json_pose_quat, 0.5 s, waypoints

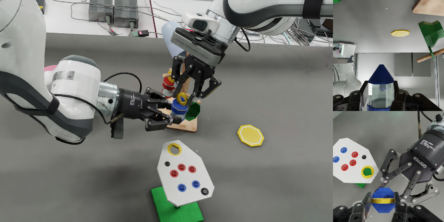R 358 17 273, -29 32 -90, 73 68 1, 38. L 356 23 209, -5 -97 -24, 100 -5 -2, 40. Camera -116 197 787, 63 -19 -75, -13 -98 14
{"right": {"position": [0.358, 0.017, 0.273], "rotation": [0.203, -0.389, -0.894, -0.093], "gripper": 0.038}, "left": {"position": [0.356, 0.023, 0.209], "rotation": [0.420, 0.564, 0.548, -0.453], "gripper": 0.040}}

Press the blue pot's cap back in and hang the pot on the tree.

{"right": {"position": [0.359, 0.017, 0.261], "rotation": [0.201, -0.389, -0.894, -0.089], "gripper": 0.000}, "left": {"position": [0.357, 0.023, 0.210], "rotation": [0.420, 0.565, 0.549, -0.450], "gripper": 0.064}}
